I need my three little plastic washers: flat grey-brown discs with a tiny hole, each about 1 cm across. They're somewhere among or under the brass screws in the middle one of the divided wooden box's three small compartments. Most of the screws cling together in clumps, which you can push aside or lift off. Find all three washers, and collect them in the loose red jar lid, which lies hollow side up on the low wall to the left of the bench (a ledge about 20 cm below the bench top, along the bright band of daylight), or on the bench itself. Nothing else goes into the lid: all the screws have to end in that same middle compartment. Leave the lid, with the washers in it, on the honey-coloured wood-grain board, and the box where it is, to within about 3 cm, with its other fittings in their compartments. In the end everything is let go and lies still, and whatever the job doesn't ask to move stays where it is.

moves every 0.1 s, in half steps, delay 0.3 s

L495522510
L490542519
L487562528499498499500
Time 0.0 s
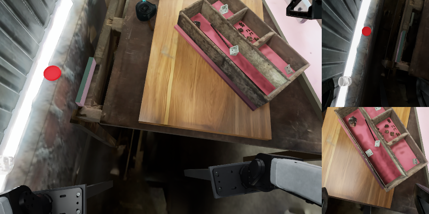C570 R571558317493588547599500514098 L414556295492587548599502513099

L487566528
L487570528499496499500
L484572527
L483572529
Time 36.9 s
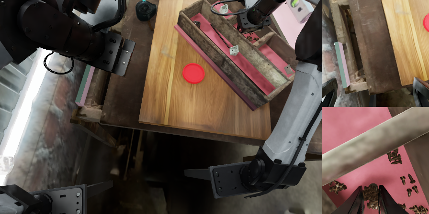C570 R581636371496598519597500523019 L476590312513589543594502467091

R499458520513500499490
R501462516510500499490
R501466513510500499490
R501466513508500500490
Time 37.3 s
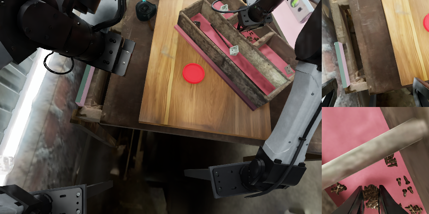C570 R581634373496598520597499523019 L476590312513589543594502467091

R501472510507500499490
R500480506
R499490501
hold
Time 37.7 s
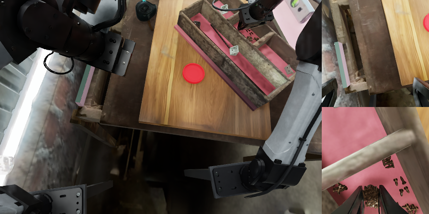C570 R581632374496597523597498523019 L476590312513589543594502467091

R500504497
R500506497
R500506497
R500506497
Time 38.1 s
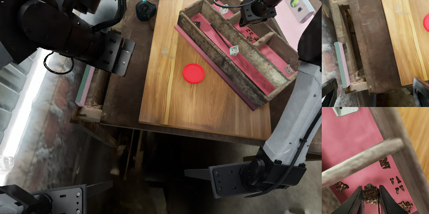C570 R582629375497597525597498523019 L476590312513589543594502467091

R500506497
R500506497
R500506497
R500506497
R500506497
R500508503505500506490
R499510511514500509490
R495514507513498512490
R496510501512498513490
R500508500508498512490
R501512499502500509490
R500516497501498507490
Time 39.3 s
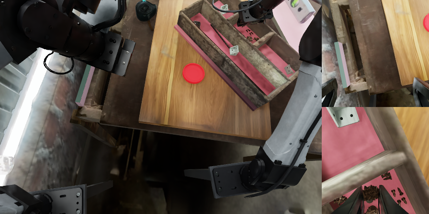C570 R581632378494594533597498523019 L476590312513589543594502467091

R497524494500498506490
R499524490497498505490
R501520489494500505490
R500516492496500504490
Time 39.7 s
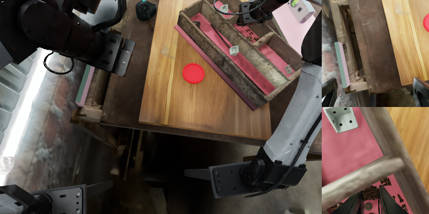C570 R581633379492593536597499523019 L476590312513589543594502467091

R500516492496500504490
R500518492496500504514
R500516492496500504506
R500516492496500504500
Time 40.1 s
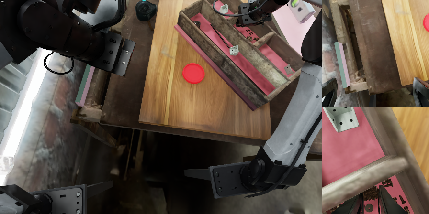C570 R581634379492593537597499523019 L476590312513589543594502467091

R495516491496498504500
R496516493
R499516493
R500514494
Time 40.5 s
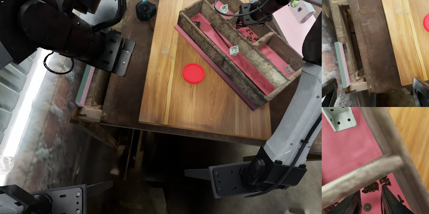C570 R581634379491593537597500523025 L476590312513589543594502467091

R500514494
R500514494
R500496492493498498500
R501478489492498497500
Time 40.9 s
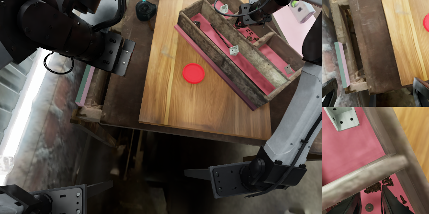C570 R581634378490593536597502523025 L476590312513589543594502467091

R502472493484494491500
R505464506481490488500
R508470517491492487500
R508480517492492485500
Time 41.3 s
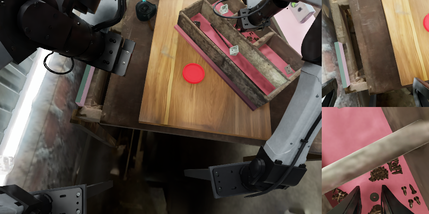C570 R580636374489595529597504524025 L476590312513589543594502467091

R504484507487490485500
R502484511489490485500
R499486517496490487500
R499486517499492487500
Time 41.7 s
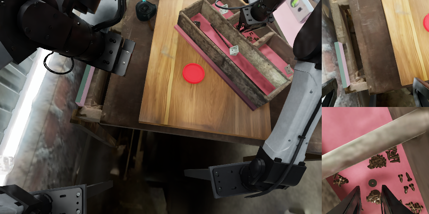C570 R582634371491599512596506526025 L476590312513589543594502467091

R501490516502494490500
R501496516506496492500
R501494516506498492500
R498492513505498493500
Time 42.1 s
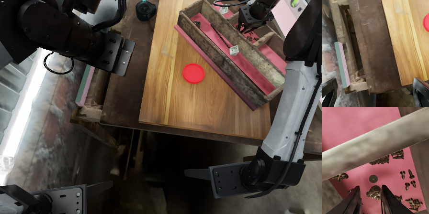C570 R582634370494600505595505529025 L476590312513589543594502467091

R498492510505498493500
R497492511504498496500
R497492511504498496500
R497492511504498496500
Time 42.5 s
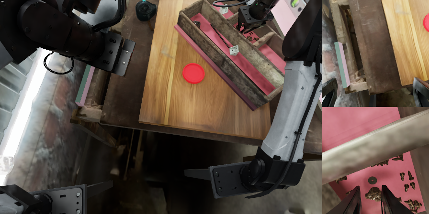C570 R582635370494600505595504530025 L476590312513589543594502467091

R498492510504498496500
R499492511504498496500
R501492507
R503492506
R501492507
R501494504
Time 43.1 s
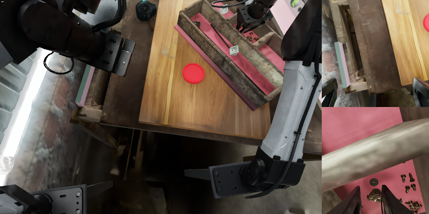C570 R581635371496600505595503531025 L476590312513589543594502467091

R500494506
R500494503
R500494503
R500496503
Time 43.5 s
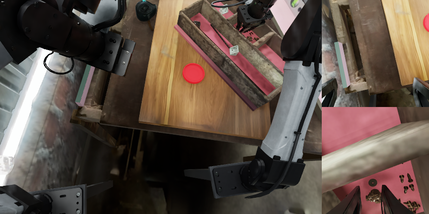C570 R581635371497600506595502531025 L476590312513589543594502467091

hold
hold
hold
hold
R502502496
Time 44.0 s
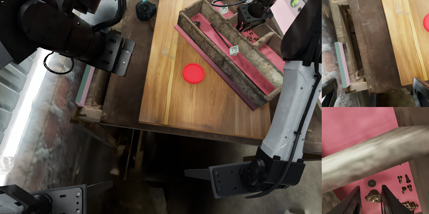C570 R581634372497600507595501531025 L476590312513589543594502467091

R503504495
R505508493
R506512489
R506518486
R505520485
R502520487
R502524485494502503500
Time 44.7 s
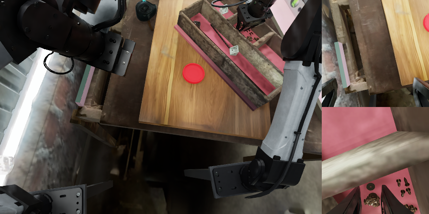C570 R581635372497600508595501532025 L476590312513589543594502467091

R502526485494502503500
R502530485493502501500
R500530482493502501500
R501528480493502501500
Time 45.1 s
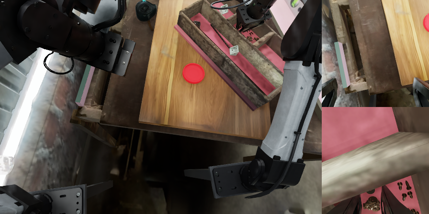C570 R581636373497600509595500532025 L476590312513589543594502467091

R501528480491502502500
R502522482493502501500
R501520483493502501500
R501520483493502501500
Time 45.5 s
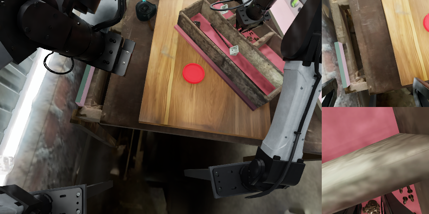C570 R581637373497600509595500532025 L476590312513589543594502467091

R501516486493502501482
R502516487494502503482
R501516489496502501493
R501516489
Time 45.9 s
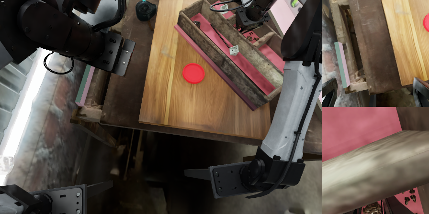C570 R581638372497600508595500532025 L476590312513589543594502467091

R501516489
R501516489494500503500
R501516489494500503500
R501516489494500503500
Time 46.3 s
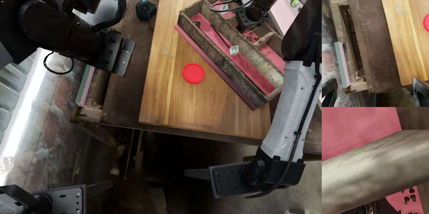C570 R582638372497600509595500532009 L476590312513589543594502467091

R501516489494500503500
R501516489494500503500
R501514489
R499514490
R500514492
R500514492
R500514492
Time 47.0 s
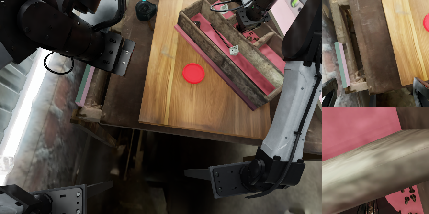C570 R582638372497600509595500532009 L476590312513589543594502467091

R500514492
R500514492
R500514492
R500514492
R500514492
R500514492
R500488492
R500460492
R498414491500500500500
R496370514513500499500
R488348529524502497500
R480338531531504496500
R481364530530504497500
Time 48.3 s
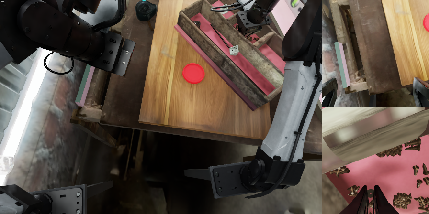C570 R581636365495600497595505531009 L476590312513589543594502467091

R468380518531518496500
R452400503530530495500
R435414481524538494500
R428424473524544494500
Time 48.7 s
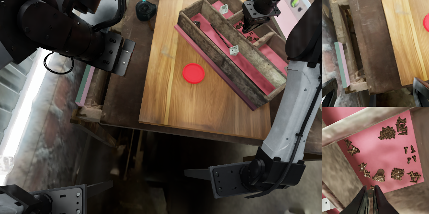C570 R580625364495600499596505529009 L476590312513589543594502467091

R431434471523548493500
R437438468522550494500
R439438471523552496500
R439438474524554494500
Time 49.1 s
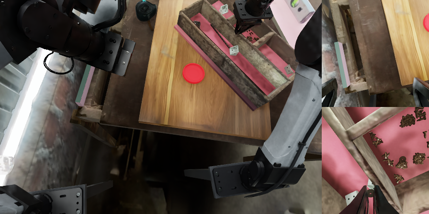C570 R570622358497600503599502514009 L476590312513589543594502467091

R436438474524554494500
R436440474526554496500
R436442474526554496500
R438442475526554496500
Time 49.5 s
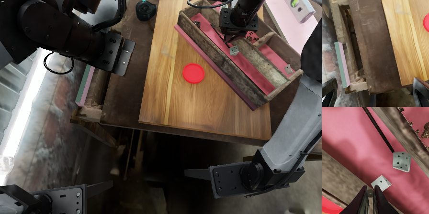C570 R560622349501600504600499494009 L476590312513589543594502467091

R437446478527556497500
R437452478529558496500
R446464484527556497500
R451474490528556499500
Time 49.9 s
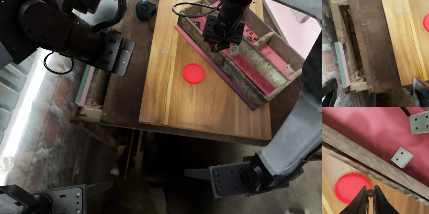C570 R549621340506600504596495472009 L476590312513589543594502467091

R463494498527542500500
R469506501525528501500
R480492510523516501500
R486494518520508501500
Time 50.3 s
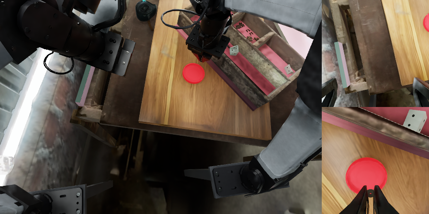C570 R539625332512599506585493448009 L476590312513589543594502467091

R489498526520506501500
R490504525516502499500
R490500522514502498500
R490502522514500498500
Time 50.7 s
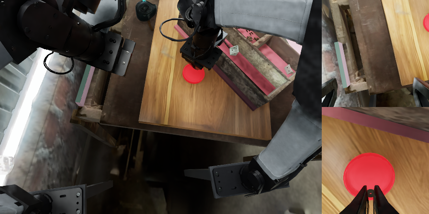C570 R537631330512599508580495441009 L476590312513589543594502467091

R490500522514500498500
R490496522513500499500
R490494522511500498500
R489492523513500499500
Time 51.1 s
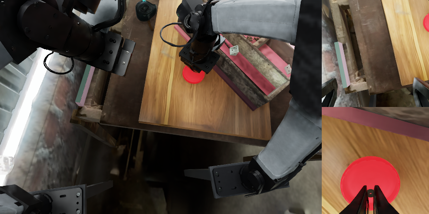C570 R537635330512599509580496440009 L476590312513589543594502467091

R490494525513500499500
R489494523513500499500
R489490523513500499500
R489482523513500499500
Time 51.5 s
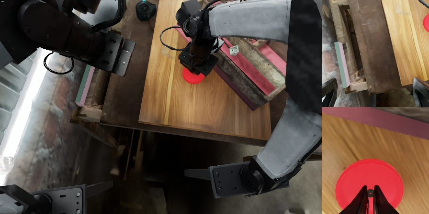C570 R537639329513599509580495440009 L476590312513589543594502467091

R489480523513500499500
R490480525513500499500
R489480523513500499500
R489480523513500499500
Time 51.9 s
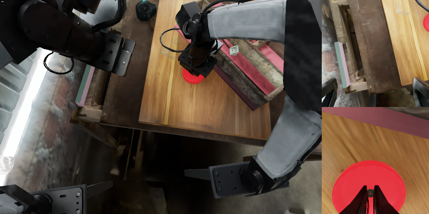C570 R537640329513599509580495440009 L476590312513589543594502467091

R489482523513500499500
R493482519508500500500
R495482515506500500500
R495484515507500502500
R494484514
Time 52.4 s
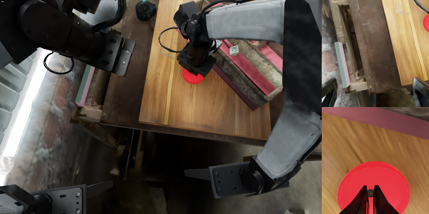C570 R536640330513598512580496440009 L476590312513589543594502467091

R495486510
R495488510
R495488507
R497490505
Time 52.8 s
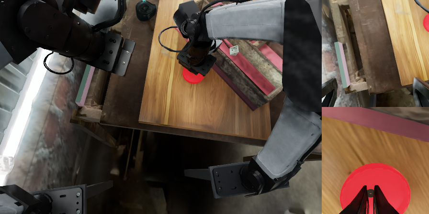C570 R536639331514598513580496440009 L476590312513589543594502467091

R497492505
R497496503
hold
hold
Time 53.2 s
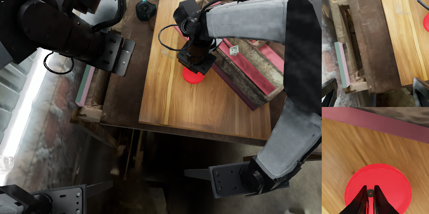C570 R536638332513598514580498440009 L476590312513589543594502467091

hold
R501500499499500499511
R501500499499500499511
R500500500500500500507
hold
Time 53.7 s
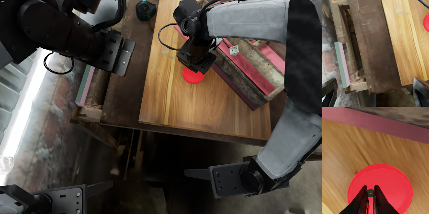C570 R536638332513598515580499440009 L476590312513589543594502467091

hold
hold
hold
hold
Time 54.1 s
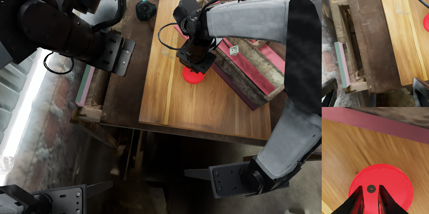C570 R536638333513598515580499440019 L476590312513589543594502467091

R501476499
R501450499
R503410506
R505386517
R518398527504506504500
R531422534503510506500
R553458538497522505500
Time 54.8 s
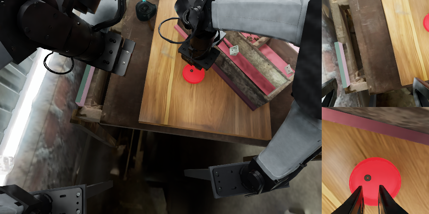C570 R536631331514598513580497440019 L476590312513589543594502467091

R561480542494530508500
R563498543494534511505
R563520543491534511505
R563534538485534511505
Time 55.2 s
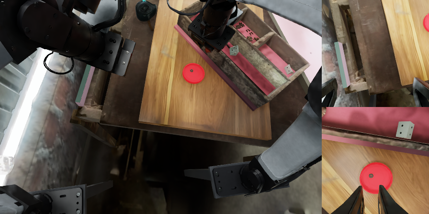C570 R541614338513598516575501434019 L476590312513589543594502467091

R563536538487532512500
R563532540489532512500
R563530540489532512500
R561532542488532513500
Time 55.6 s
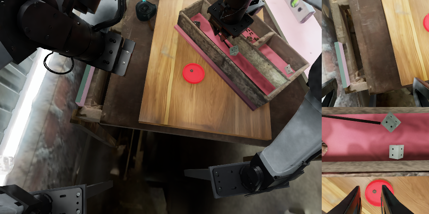C570 R552612346511598514562504421026 L476590312513589543594502467091

R561534542488534513500
R561536542488534513505
R561536542489534512505
R563536543491534514500
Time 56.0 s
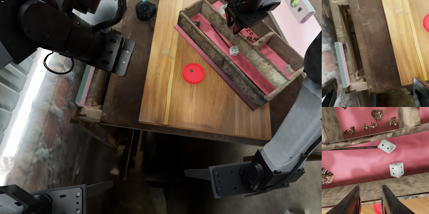C570 R563612354509599510547505412026 L476590312513589543594502467091

R564538542489534515500
R557550537489532515500
R552564534491532514500
R530580519488522511500
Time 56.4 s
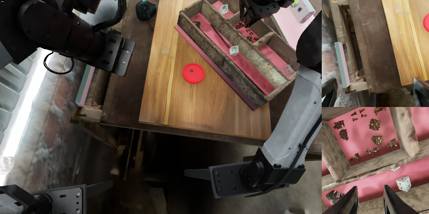C570 R573612361507599508533505406031 L476590312513589543594502467091

R515586505487512509500
R506582497487506509500
R503568497488504508500
R503566492490504507500
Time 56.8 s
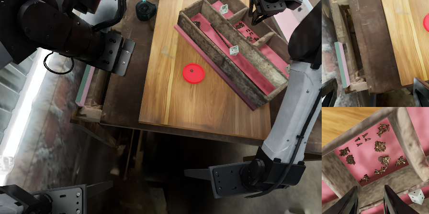C570 R582616368504600506517505402031 L476590312513589543594502467091

R505566493490504507500
R504566486487504506500
R504568480484504506500
R504572480484504506500
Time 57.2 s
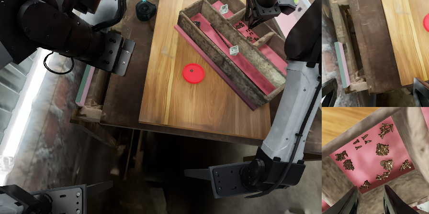C570 R582622369503600505516504401031 L476590312513589543594502467091

R504574480484504506500
R504574480484502506500
R504568480484502506500
R504562478484502506500
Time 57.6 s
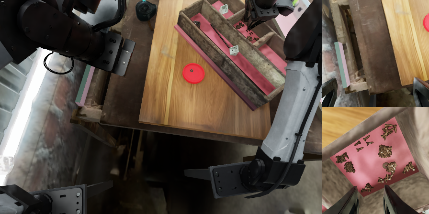C570 R582624370503600505516504401031 L476590312513589543594502467091

R503556479487504506500
R504554480487504506500
R503550479487504506500
R504548480487502506500
